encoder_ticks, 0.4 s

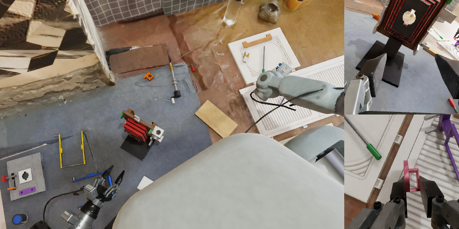R joints -70 26 -7 84 128 20 49, 269 -614 90, 12 -48 -87, -97 -23 0, 17. L joints 84 -60 -23 -68 -37 -14 66, 284 157 153, 48 -86 -17, -73 -50 47, 61. Camera 98 18 1202, 25 -15 -96, -52 -85 0
1252,2338,1968,3003,3507,2279,2608,17,3000,1363,1784,1272,1632,1885,2800,61

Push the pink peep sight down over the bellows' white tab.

1238,2316,1960,3067,3480,2285,2616,2,2999,1363,1784,1272,1632,1885,2800,60
